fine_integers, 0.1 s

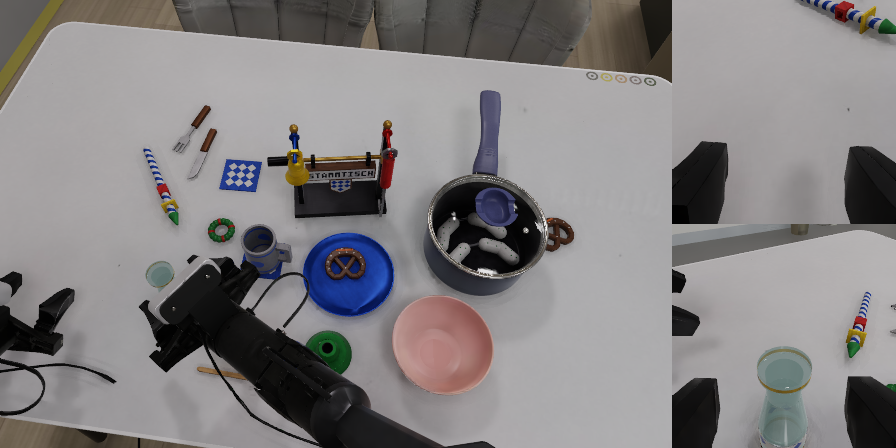R 326 199 112, 48 81 -34, 86 -51 0, 61. L 310 397 71, 84 -2 -55, -14 -98 -16, 56. Camera 116 -37 698, 49 7 -87, 14 -99 0
32584,19858,11203,-19024,-10781,-13375,6098,30976,39652,7054,-26778,3034,-14548,5642

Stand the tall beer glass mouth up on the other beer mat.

32604,19916,11052,-19009,-10829,-13369,6102,30983,39639,7055,-26778,3034,-14548,5672
